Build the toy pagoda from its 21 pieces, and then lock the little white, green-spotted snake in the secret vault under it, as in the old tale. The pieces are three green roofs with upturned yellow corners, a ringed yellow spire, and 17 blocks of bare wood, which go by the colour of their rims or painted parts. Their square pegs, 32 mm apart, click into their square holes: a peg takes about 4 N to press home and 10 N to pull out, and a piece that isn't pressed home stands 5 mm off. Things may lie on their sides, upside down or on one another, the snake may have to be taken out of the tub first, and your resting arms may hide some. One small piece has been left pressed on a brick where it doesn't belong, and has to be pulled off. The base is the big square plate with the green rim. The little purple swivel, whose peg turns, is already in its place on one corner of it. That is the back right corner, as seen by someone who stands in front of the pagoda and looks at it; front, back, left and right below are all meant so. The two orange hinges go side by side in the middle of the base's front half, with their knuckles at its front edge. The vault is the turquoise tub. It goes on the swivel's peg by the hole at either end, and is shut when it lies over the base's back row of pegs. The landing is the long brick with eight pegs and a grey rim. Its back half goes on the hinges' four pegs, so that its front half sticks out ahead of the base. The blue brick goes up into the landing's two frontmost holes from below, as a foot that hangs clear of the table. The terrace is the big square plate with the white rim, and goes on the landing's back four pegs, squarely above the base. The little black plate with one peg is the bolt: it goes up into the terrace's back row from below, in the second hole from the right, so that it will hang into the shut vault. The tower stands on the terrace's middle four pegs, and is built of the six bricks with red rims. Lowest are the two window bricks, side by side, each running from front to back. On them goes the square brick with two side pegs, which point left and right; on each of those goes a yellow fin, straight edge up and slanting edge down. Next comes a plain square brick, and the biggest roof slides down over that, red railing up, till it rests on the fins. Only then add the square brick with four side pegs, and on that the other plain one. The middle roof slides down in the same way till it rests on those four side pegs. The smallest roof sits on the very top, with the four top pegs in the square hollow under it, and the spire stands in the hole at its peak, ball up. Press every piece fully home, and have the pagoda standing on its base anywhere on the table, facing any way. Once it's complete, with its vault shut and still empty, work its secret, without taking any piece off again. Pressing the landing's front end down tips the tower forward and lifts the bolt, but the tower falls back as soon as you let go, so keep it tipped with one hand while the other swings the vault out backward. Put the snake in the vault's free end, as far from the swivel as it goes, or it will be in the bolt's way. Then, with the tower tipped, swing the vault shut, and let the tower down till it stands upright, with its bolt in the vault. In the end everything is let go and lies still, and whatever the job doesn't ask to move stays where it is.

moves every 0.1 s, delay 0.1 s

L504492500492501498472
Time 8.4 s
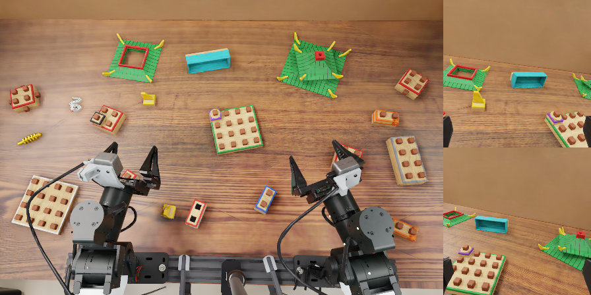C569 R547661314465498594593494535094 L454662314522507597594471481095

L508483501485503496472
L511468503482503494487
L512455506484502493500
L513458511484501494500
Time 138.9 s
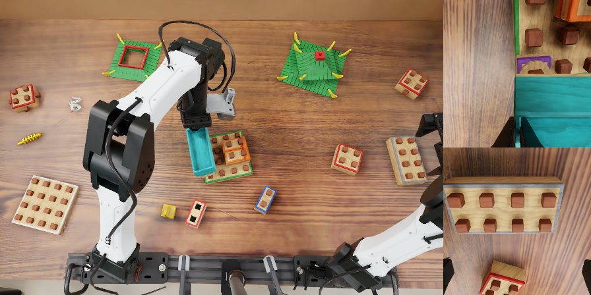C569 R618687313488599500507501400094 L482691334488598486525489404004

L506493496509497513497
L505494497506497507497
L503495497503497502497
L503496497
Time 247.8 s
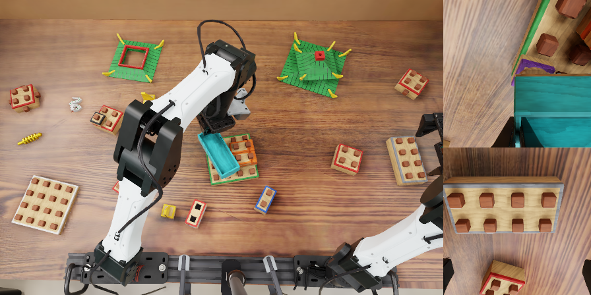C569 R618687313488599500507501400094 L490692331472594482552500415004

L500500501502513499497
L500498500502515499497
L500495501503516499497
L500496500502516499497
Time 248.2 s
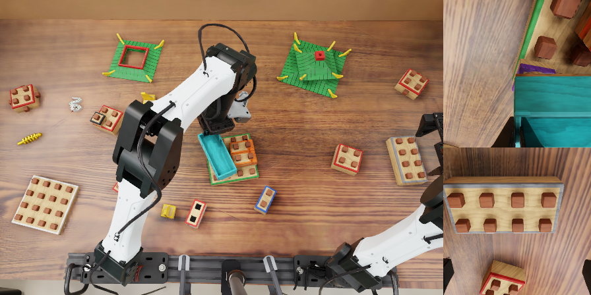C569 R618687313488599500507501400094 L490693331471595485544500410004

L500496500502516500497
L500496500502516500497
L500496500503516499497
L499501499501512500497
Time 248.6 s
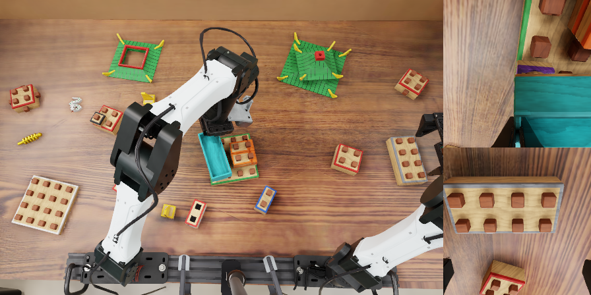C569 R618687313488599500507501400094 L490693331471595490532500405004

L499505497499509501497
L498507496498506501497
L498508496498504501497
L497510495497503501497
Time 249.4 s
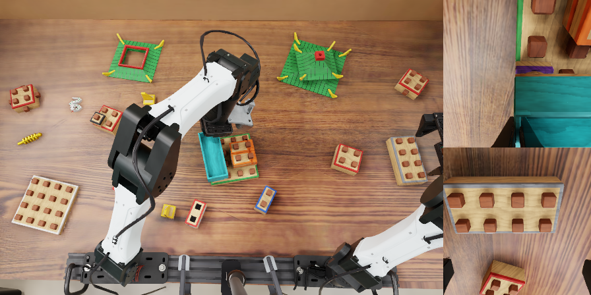C569 R618687313488599500507501400094 L490693331470595493526501403004

L497518493495502502497
L496518493495502502497
L497518493495502502497
L497518493495502503497
L496518493495502503497
L497518493495502502497
L497518493495502502497
L497518493495502502497
R498510500 L497514495496502502497
R497519500 L498509497498502501497
R494530498500500501500 L499505499499503500497
R492533497 L500500501500503500497
R491531496 L500500501500503500517
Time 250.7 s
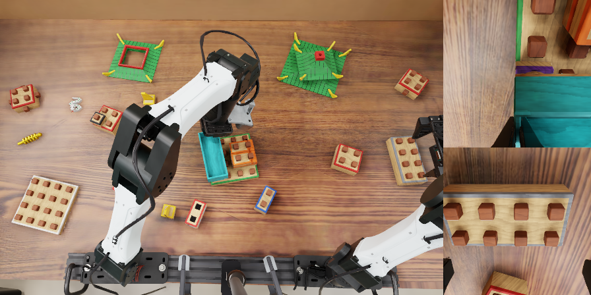C569 R619693313489599502507502400094 L490693331470595493525501403004

R491528497 L501501501500502500517
R491524498 L503495503501502499512
R492521499 L505489504502502499500
R492516499498500502500 L509475505502502498500
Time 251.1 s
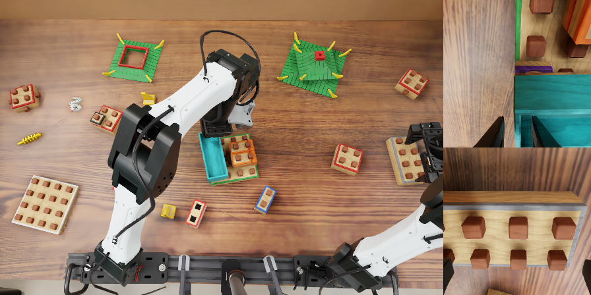C569 R618700313490599502507503400094 L489693331470595492525500403019

R492512499 L513463509504503498500
R493508499 L500470516505507498500
R494507499 L484483522506512499500
R494507499 L469491523505516501500
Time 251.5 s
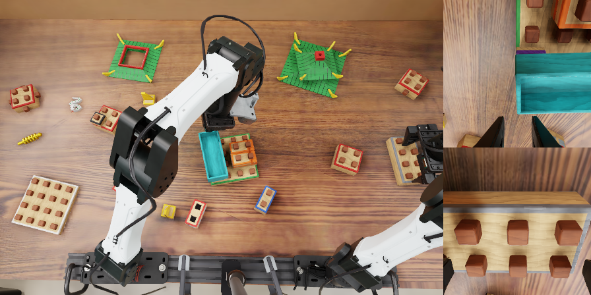C569 R617702313490599502507503400094 L491685332471595494522500402019

R494507499 L457492523505517503500
R495507499 L451489519506518504500
R495506500 L452486517507519505500
R495506500 L464485512506516504500
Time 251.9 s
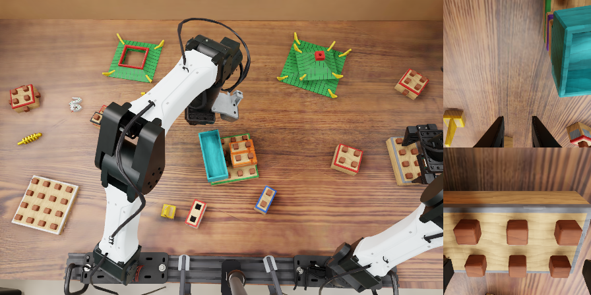C569 R617702312490599502507503400094 L479687339469595499510502400019

R495506500 L463487509504516506540
R495507500 L460490508504516507540
R495507500 L452490508504517508540
R495506499 L461487507504514507526
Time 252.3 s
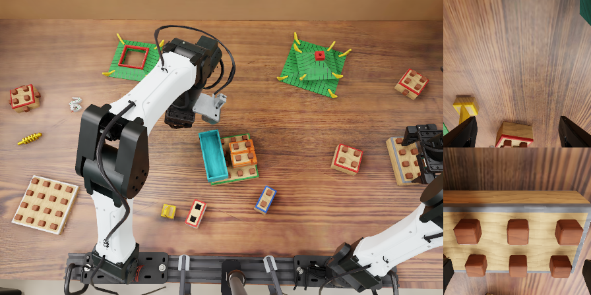C569 R617702313490599502507503400094 L467688341466594505496504400065

R496506499 L461487503503514508514
R496506499 L459489501503515509500
R496505499 L452490499503515510500
R496505499 L460488500502513509500
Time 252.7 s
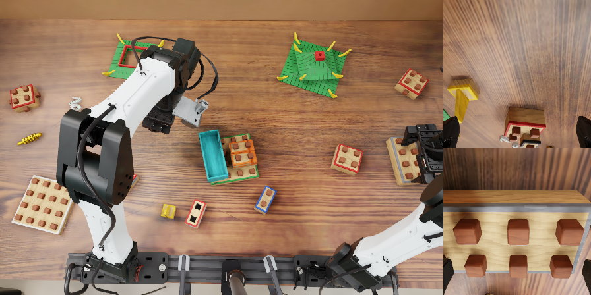C569 R617702313490599502507503400094 L455689342462592510484505401084

R496506499 L462489498501513510500
R496505499 L465492498501512509500
R496505499 L463493495501511509500
R496505499 L466491496501510509500
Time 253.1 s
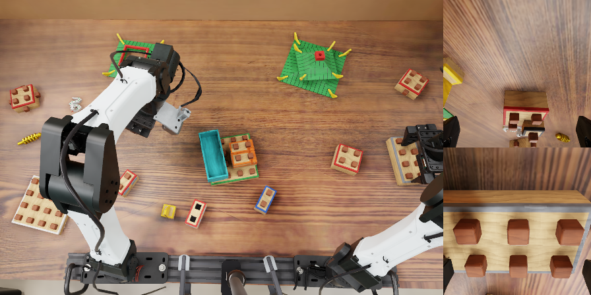C569 R617702313490599502507503400094 L443690342457589514474503403084

R496506499 L476489498501508508500
R496506499 L483492501501506506500
R496505499 L486496503503504504500
R497504500 L487499503503503503500
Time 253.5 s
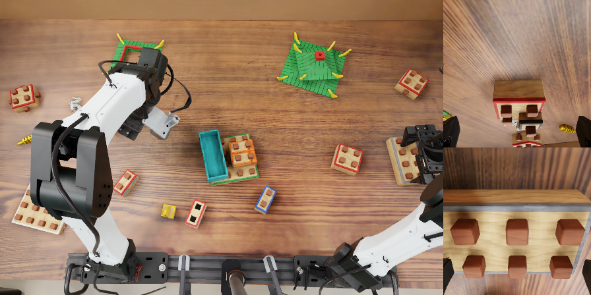C569 R617703312489599501507502400094 L437691341454588516468500405084

R497504500 L488499502502502503500
R497503500 L489498502502502503500
R497503500 L490499502502501503500
R497503500 L489501501501501503500
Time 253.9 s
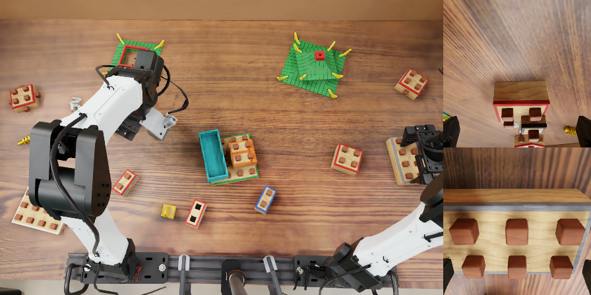C569 R617703312489599501507502400094 L435693342454587517467501406084

R498503500 L490500502502501503500
R498503500 L491500501501501503500
R498503500 L492498500
R498503500 L493498500
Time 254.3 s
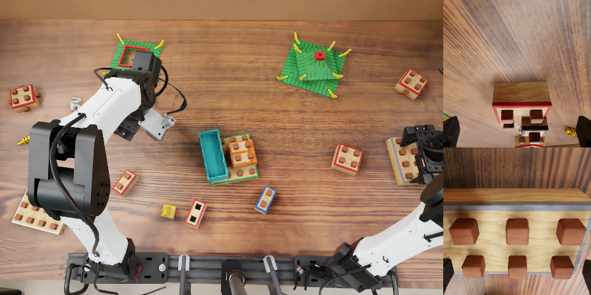C569 R616703312489599501507502400094 L434694342454587518466502406084

R498503500 L493498500
R498502500 L493497500
R499502500 L493497500
R499502500 L493498500
R499502499 L493498500
L493498500
L493498500
L493497500
L495497500
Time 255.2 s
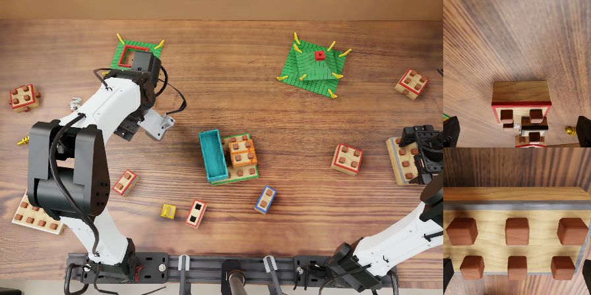C569 R616703312489599501507502400094 L434694342454587518466501406084

L497497500
L498497501
L498497501
L498497501
L498497501
L499497501
L498497501
L498497501
L499497501
L499497501
L498497501
L498497501
L499497501
R500500500500500500460 L498497501
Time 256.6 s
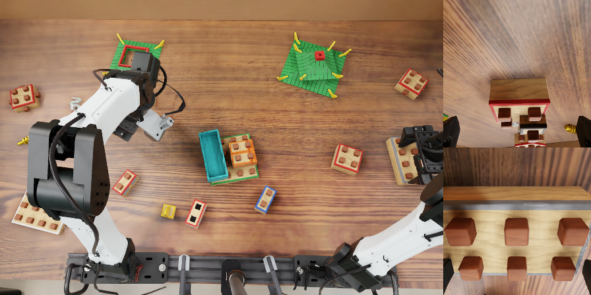C569 R616704312488599501507502400094 L433694342453586518466501406084

R500500500500500500460 L498497501
R500500500500500500460 L499497501
R500500500500500500460 L499497501
R500500500500500500460 L498497501
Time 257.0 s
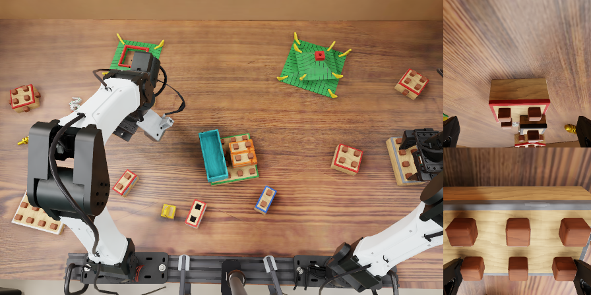C569 R616704312488599501507502400077 L433694342453586518466501406084

L498497501
L499497501
L499497501
L499497501
L499497501
L498497501
L499498501
L499498501
L499498500
L499498500
L499498500
L499498500
L499498500
L499498500
L500497501
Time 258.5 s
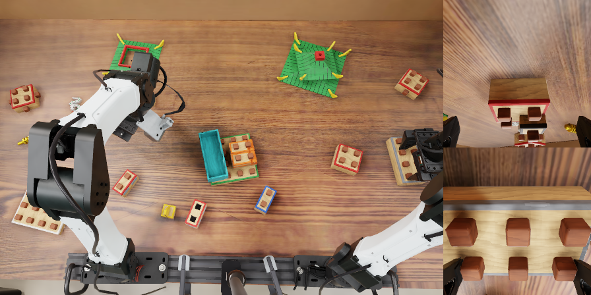C569 R616704312488599501507502400077 L433694342452586518466501406084

L500497501
L500497501
L500497501
L500497501
L500497501
L500497501
L500497501
R500485500 L500497501
R500471500 L500497501
R497459504502494499490 L501498501
R498452513506488496490
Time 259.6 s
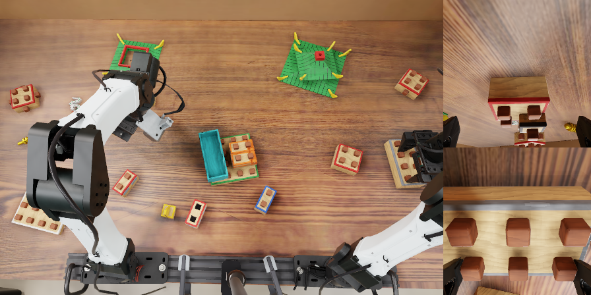C569 R614701310484599497507498400077 L433694342452586519466501406084

R494457517508480494490
R490463518510475494490
R488469515509473494490
R486471513509472495490
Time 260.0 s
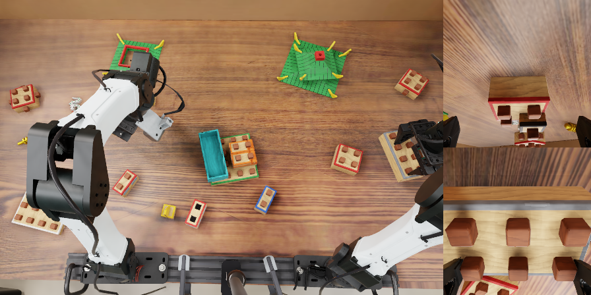C569 R609695313485599496524500403077 L433694342452586519466501406084

R486471512509471495490
R486471511509471495490
R485473509508471495490
R485474508508471494490
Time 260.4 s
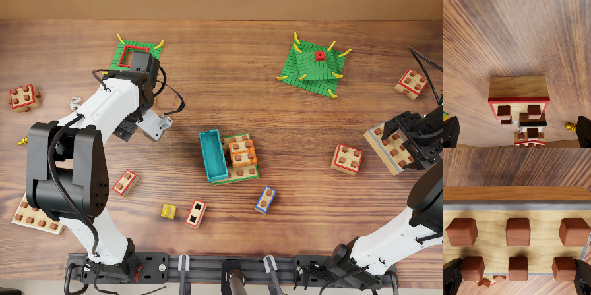C569 R603691316486599496550504413077 L433694342452586519466501406084

R485474506508471495490
R485475504507471495490
R484477502506471496490
R483478501506470496490
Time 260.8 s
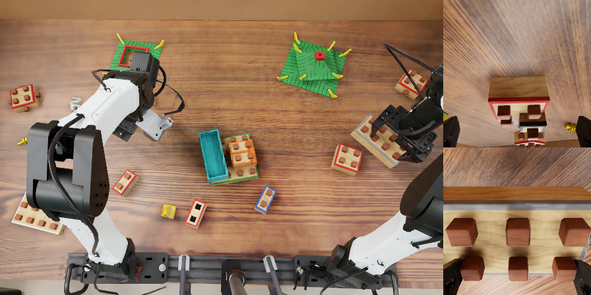C569 R597688318488599497572506431077 L433694342452586519466501406084

R483478500506470496490
R483479499506470496490
R483480498505471496490
R483480497505471497490
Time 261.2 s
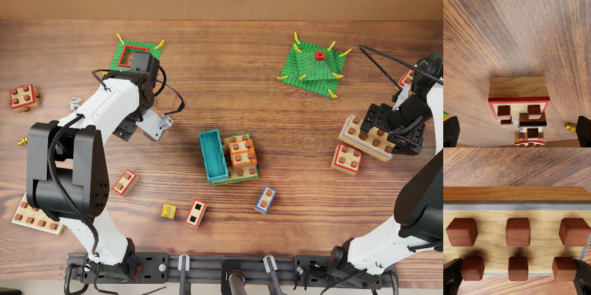C569 R591685320491599496589507455077 L433694342452586519466501406084

R483480497505471497490
R483480496505471497490
R483481496505470497490
R483481495505470497490
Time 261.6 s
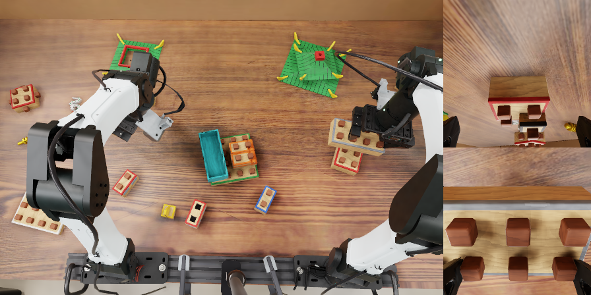C569 R585683320492600496598507482077 L433694342452586519466501406084

R484482494505471497490
R484482494505471498490
R484482493505471498490
R484482493505470498490
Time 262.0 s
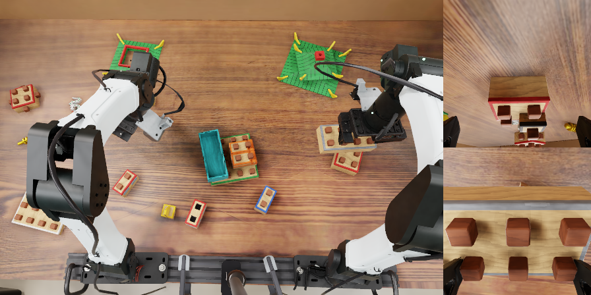C569 R579681320494600496599506510077 L433694342452586519466501406084

R484482492505470498490
R485482492505470498490
R485484492504471498490
R485485491504471498490
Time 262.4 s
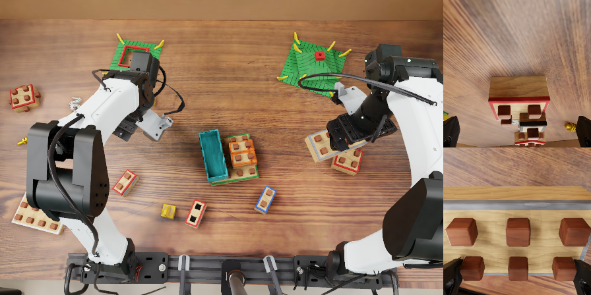C569 R573678319496600496592505539077 L433694342452586519466501406085

R485487491504471498490
R486488490504471498490
R486489490504471498490
R487489490504470498490
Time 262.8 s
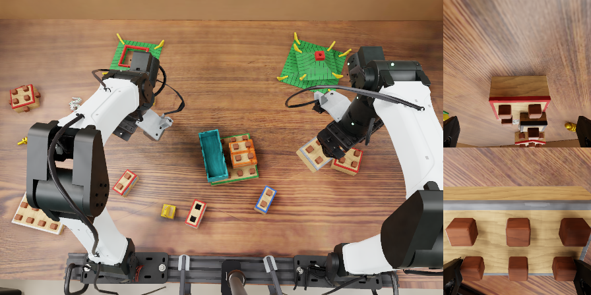C569 R567678317498600496577504563077 L433694343452586519466501406085

R487490490505470498490
R488490491505471498490
R488490490504471498490
R488491492505471499490
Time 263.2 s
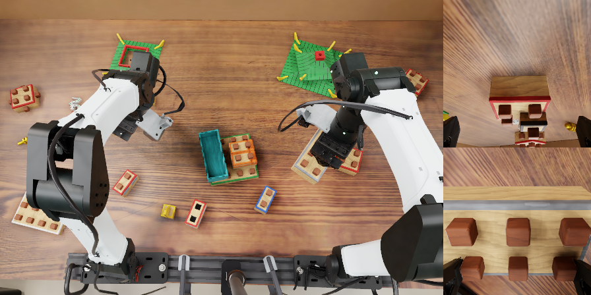C569 R562677314501600495556504583077 L433694343452586519466501406085

R488491491505471499490
R489491491505470499490
R489491491505470499490
R489492492504470499490
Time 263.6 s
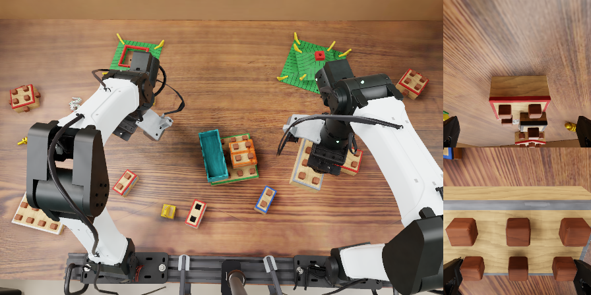C569 R557678312502600496530503595077 L433694343452586519466501406085

R489492491504471499490
R489493491504471499490
R490493491505471499490
R491493491505471499490
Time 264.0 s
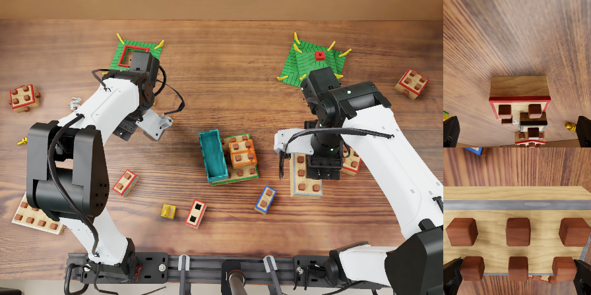C569 R552678309504600497502503600077 L433694343452586519466501406085

R491492490505471499490
R491493490504470498490
R492493491504470498490
R492494491504471499490
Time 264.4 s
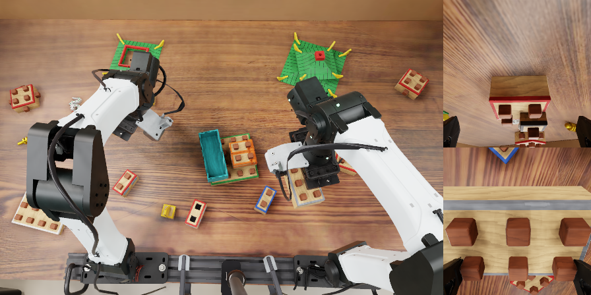C569 R547678306505600499473502596077 L433694343452586519466501406085

R493494491504471499490
R493493490504471499490
R493494490504471499490
R493494490504471499490
